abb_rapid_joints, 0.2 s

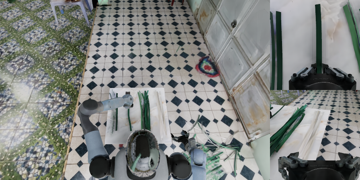R joints -113 76 71 135 19 -33 -38, 293 -333 126, 77 21 -60, 25 -97 -2, 103. L joints 146 69 -88 -80 -155 22 -48, 575 69 33, 26 -2 -97, -7 -100 0, 15. Camera -99 38 1385, 54 -2 -84, -3 -100 1
T_ROB_R: MoveAbsJ [-112.9,76.5,71.0,134.7,19.4,-32.9,-37.6], vmax, fine, tool0;
T_ROB_R: g_MoveTo 103.4;
T_ROB_L: MoveAbsJ [145.9,69.4,-87.8,-79.9,-154.5,21.5,-47.8], vmax, fine, tool0;
T_ROB_L: g_MoveTo 15.1;

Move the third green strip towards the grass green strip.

T_ROB_L: MoveAbsJ [147.3,73.8,-88.9,-77.7,-156.3,19.8,-49.6], vmax, fine, tool0;
T_ROB_L: g_MoveTo 8.1;
